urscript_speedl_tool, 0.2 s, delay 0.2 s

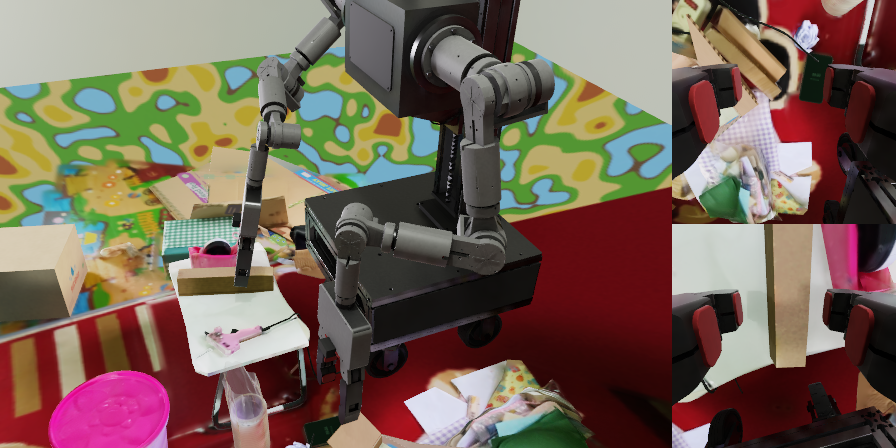R -279 1146 1444, -20 98 0, -7 -1 100, 106. L 2 1165 980, -6 100 -2, -36 0 93, 106. Base. Camera 1435, 0 56 83, 100 0 0

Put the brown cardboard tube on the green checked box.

speedl(in_tool([0.000, 0.000, 0.000, 0.00, 0.00, 0.00]), a=5) # right
rq_move(0) # right
speedl(in_tool([0.000, 0.000, 0.000, 0.00, 0.00, 0.00]), a=5) # left
rq_move(0) # left
set_base([0.000, 0.000, 0.00])
